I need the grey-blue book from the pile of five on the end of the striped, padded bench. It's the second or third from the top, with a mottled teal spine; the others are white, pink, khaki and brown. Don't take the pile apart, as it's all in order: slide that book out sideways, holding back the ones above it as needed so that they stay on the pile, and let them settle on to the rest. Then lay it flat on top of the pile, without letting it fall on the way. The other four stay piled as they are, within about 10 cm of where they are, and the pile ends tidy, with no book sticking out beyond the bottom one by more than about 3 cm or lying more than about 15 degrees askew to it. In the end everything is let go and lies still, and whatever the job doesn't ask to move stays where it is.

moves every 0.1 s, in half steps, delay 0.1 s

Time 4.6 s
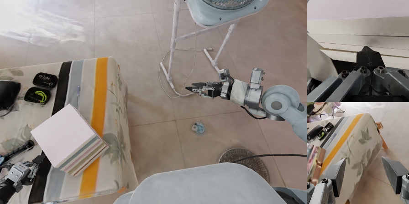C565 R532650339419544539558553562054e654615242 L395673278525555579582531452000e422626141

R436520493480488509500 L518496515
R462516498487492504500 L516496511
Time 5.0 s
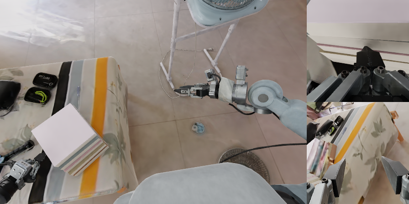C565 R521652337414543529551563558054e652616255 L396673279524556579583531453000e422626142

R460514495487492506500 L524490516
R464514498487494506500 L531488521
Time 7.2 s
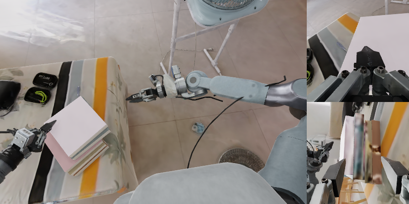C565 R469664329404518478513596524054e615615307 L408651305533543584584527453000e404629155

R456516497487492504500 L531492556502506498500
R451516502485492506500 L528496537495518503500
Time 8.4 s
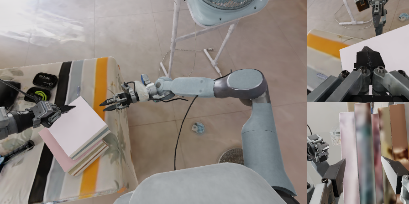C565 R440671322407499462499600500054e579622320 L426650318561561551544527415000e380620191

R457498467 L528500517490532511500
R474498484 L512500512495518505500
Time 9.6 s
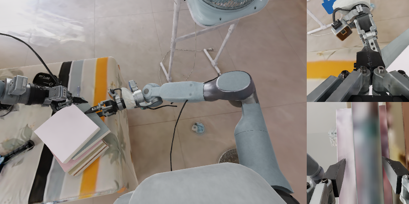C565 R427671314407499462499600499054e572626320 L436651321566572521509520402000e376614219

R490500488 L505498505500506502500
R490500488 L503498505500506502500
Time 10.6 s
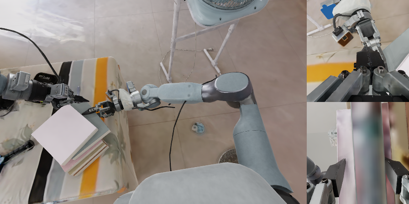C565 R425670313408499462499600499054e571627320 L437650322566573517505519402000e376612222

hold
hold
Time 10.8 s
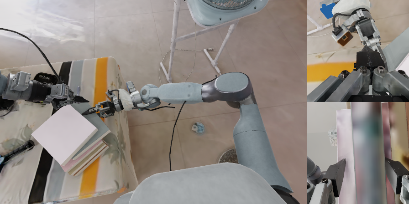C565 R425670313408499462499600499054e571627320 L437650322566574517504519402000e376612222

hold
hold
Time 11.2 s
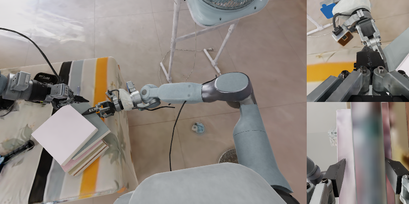C565 R425670312408499461499600499043e571628320 L436651323563576518508517402008e376612222

R500508500500500500460 L513508496486480522540
R498498502500502502472 L511510496486480524540
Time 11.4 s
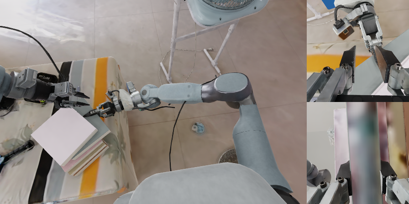C565 R425672312408500461500600500029e571628320 L437652323554582519515512402040e376611224

R498498502500502500471 L511512496484478524540
R498498502500500500471 L511510494484478522540
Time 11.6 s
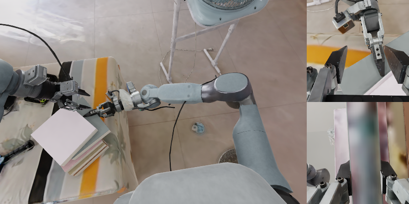C565 R425672312408499461500600500029e571628320 L437653323545587518523508403068e377609226

L509512495484480524533e510454528
L509512495484480524520e524378516
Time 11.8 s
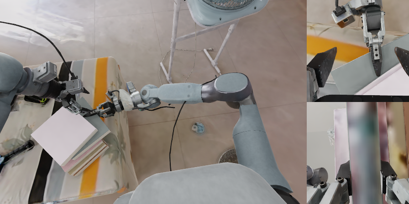C565 R425672312408499461500600500029e571628320 L438655323537592516531504405092e378604229

L505510495484478524509
L489512494483472530500e603256505
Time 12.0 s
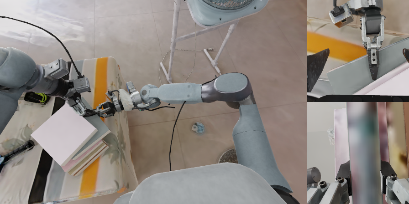C565 R425672312408499461500600500029e571628320 L442655323532594514534502406101e382590232

L477514492480466533500e633262516
L465514492482462537500e654294527
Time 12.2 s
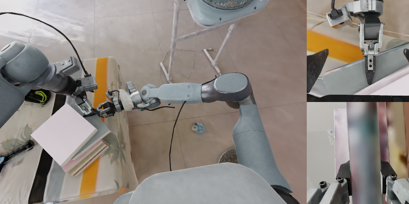C565 R425672312408499461500600499029e571628320 L443657323522597509544499410101e394568234

R505496509 L469512493484470534500
R510496516 L489516492482476525500
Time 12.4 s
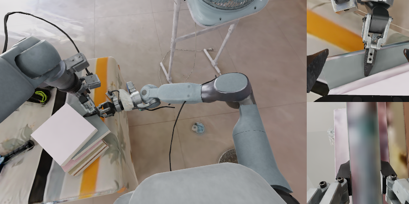C565 R425672312408500461500600499029e571628320 L440658322509599505554500416101e409552238

R519496530 L492512497484476526500e659418559
R527496543 L490512498484476526500e670436563
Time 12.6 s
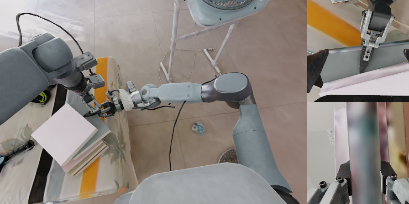C565 R426672313409499459500600499030e571628320 L441659322501600500561499421101e425543244

R534496554 L490532498487482520500
R535496560 L492554501491486515500
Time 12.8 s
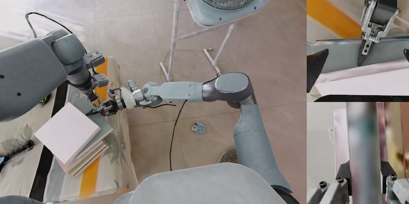C565 R429672315409499459500600499030e572627320 L440661323493600495567501425101e437539250

R531496558502506500490 L487548484495494507500e546500530
R526496551502506500490 L475530469e530494503
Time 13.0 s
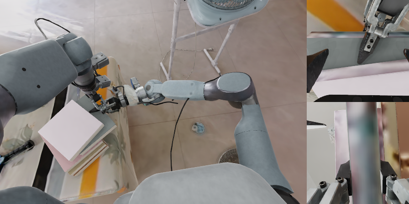C565 R432672319409499459500600499030e574627320 L440667322491599494568502427101e442539253

R516496537 L465512464
R510496528e498484502 L470504463
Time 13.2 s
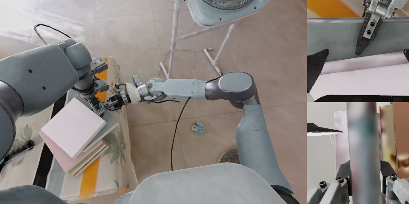C565 R433672320409499459500600499030e574627320 L437668319490599494568502427101e443538252

R506496525e495482503 L462504459
R504496523 L459504457e500490476
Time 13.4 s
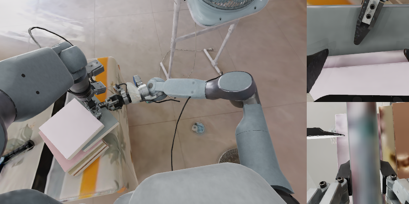C565 R433672321409499459500600499030e574626320 L433668316490599494568502427101e443538250

R504496523 L457504454e504490476
R504496523 L457504452
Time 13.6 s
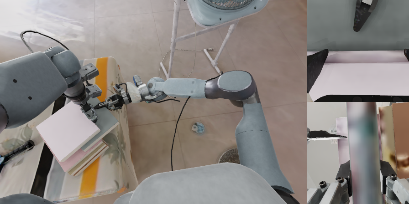C565 R433672321409500459500600499029e573625320 L429668313490599494568502427102e442537247

R505496521 L475496467
R505496519 L492490485
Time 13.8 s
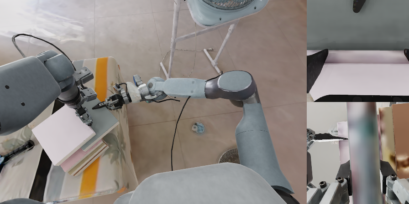C565 R433672321409500459500600499029e573625320 L426667310490599494568502427102e442536245

R505496519 L505484497
R502496512 L508482503
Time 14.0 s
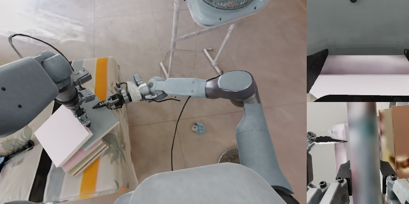C565 R434671322408500460500600499029e574625320 L427666309490599493569501427102e443536244

R508496515 L505504505
R513498520 L504528503
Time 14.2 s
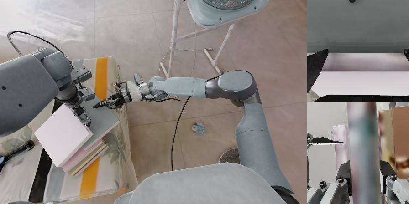C565 R434671323408500460500600500029e574625320 L427665311490599494569503427102e443536245

R522498528 L503530496
R530498529e506486501 L504520490
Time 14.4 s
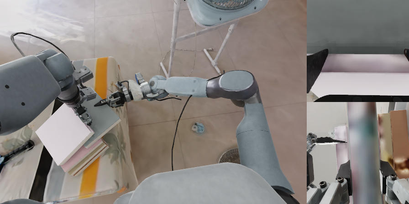C565 R436671326408500461500600500029e575624320 L427668311490599494568503427102e443536246

R537498536500502502490e508482501 L501510492
R539498537 L501506492e509500506
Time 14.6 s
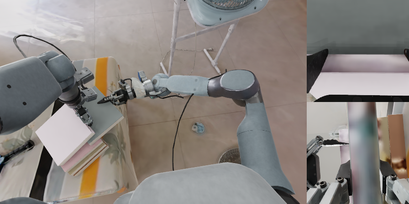C565 R440672330408499462499600499029e575622320 L427668311490599494568502427102e443536246

R540498539500502500490 L501504492e509500506
R540498541500504498490e491458503 L499504492
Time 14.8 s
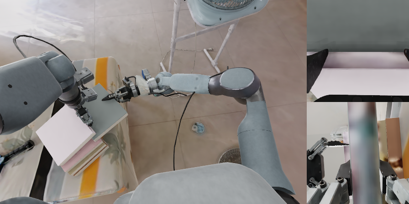C565 R444672334407499462499600499029e574618321 L427668311490599494568503427102e443536247

R540498539500504500490e494468501 L499504492
R539498537500504500490 L501504494
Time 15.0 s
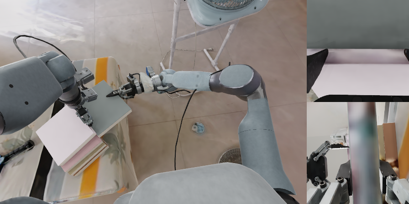C565 R449673339406500465500600500029e573615321 L427669310490599493568502427102e443536247

R531490532500504502490 L501502496
R534490530500504502490
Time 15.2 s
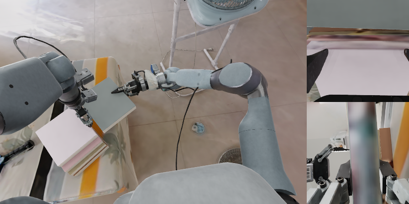C565 R453673343406501467500600500029e572612321 L427669310490599493569502427102e443536247

R527462523 L506476503
R515436517 L509450510
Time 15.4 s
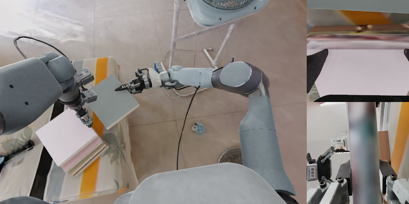C565 R457671347405500469500600500029e569607320 L428668309491599491569500427102e444536246

R500416500 L498414514514500490500
R496422487 L493394507526500478500
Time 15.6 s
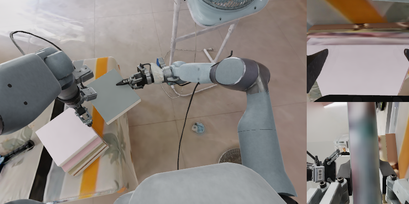C565 R457662348405500468499600501029e567599319 L429660310494600494568500427102e443534239

R496452487 L489432502519498485500
R494472489494496501490 L496480501507498497500
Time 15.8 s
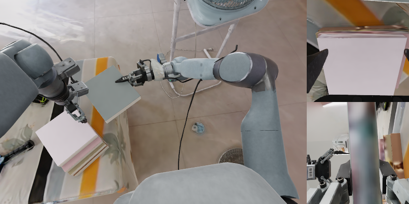C565 R458657348405500469499600502029e567595318 L427652310500600502569502428102e441533232

R494492489494496499490
R495494493494496499490
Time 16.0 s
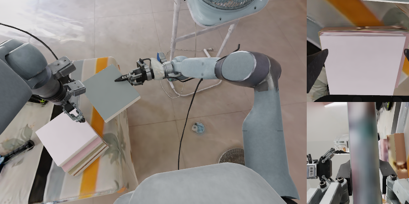C565 R458657347405500469499600502029e568595318 L427652310500600502569501428102e440533231

R495492495
R496494497
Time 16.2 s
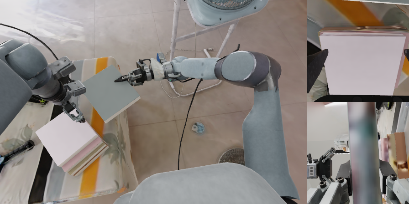C565 R457657347405500469499600501029e568595318 L427652310500600502569502428102e440533231

R496494499
R498496500
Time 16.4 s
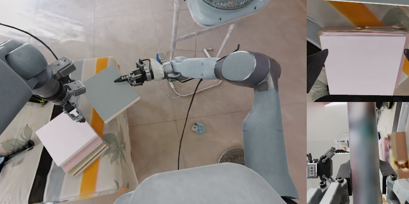C565 R457657346405499468499600501029e568595318 L427652310500600502569502428102e440533231

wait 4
R483500483500498500490 L486478486505500493500
R467502466 L470458471510500487500
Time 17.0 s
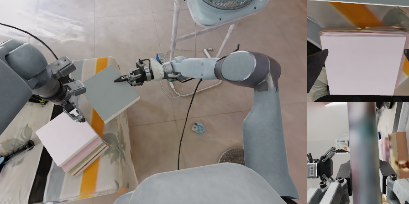C565 R456656346405499468499600501029e568595318 L427650309502600504568501427102e439533227

R471504469e532524505 L470464475510498489500
R469504465e526524504 L473482469508498491500
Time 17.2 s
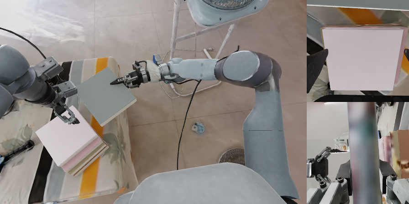C565 R452657342406499467499600501029e571596319 L423646307506600508569502428102e437533221

R459504455500498500490 L468490458506500491500
R449504441498494502490 L463488453508498491500
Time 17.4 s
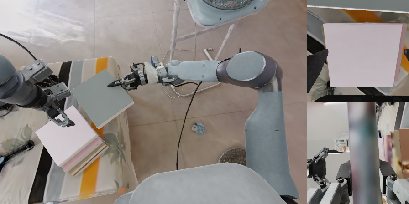C565 R448657338406500467499600502029e572598319 L420645303509599510569501428102e434534215

R469504465 L478492472505498495500
R471506467e515532505 L484498477503500494500
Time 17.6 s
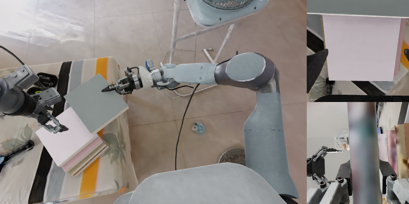C565 R444657333406498465498600500029e573601319 L417643299510599513570502429102e433535210

R460508459502498498490e515538505 L478500472503500494500
R451504441 L473498467505498495500
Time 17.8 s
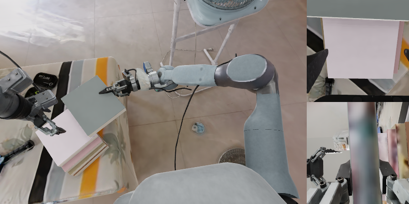C565 R441658330406500465499600501029e574603320 L415643297512598514570502428102e432536207

R470500463 L485498479
R469504465498496500490 L486500477503500494500
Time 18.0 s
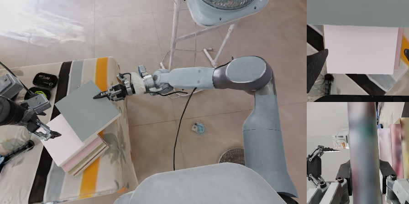C565 R437657325407499464498600501029e573606320 L413643295513598516570502429102e431537204

R463508464e503546505 L482500475503502494500
R461506457500496500490e503550505 L480498474503500494500
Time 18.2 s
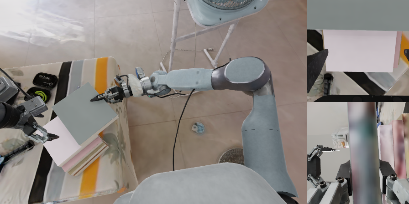C565 R433659322407500463500600501029e573609320 L411643292515597517570502428102e430537201

R469500465 L485498479
R481502481 L490500486
